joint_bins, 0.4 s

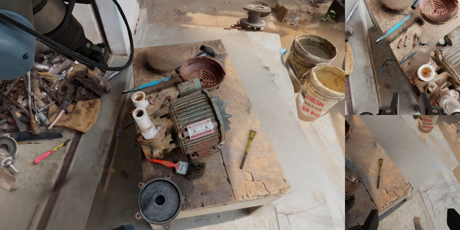R joints -73 -54 -110 -78 83 15, 376 -277 439, 49 1 -87, 1 -100 0, 87. L joints -50 -68 -104 -84 76 31, 424 320 398, 35 -4 -93, 11 -99 9, 30. Camera 137 -13 781, 51 23 -83, 42 -91 0

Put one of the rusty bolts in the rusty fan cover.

128 128 128 128 128 128 255 102 50 154 142 156 128 89
